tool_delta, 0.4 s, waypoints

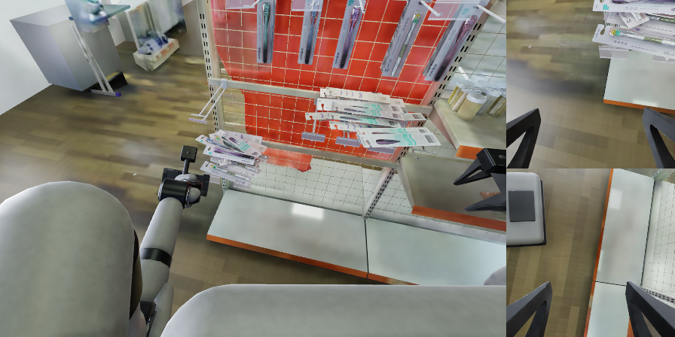R 462 431 336, -50 85 18, 8 -17 98, 62. L -210 610 537, -11 66 75, 98 21 -3, 89. Base. Camera 1305, 0 72 69, 100 0 0

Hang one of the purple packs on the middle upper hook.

R500500500500500500502 L500500500 B520498508
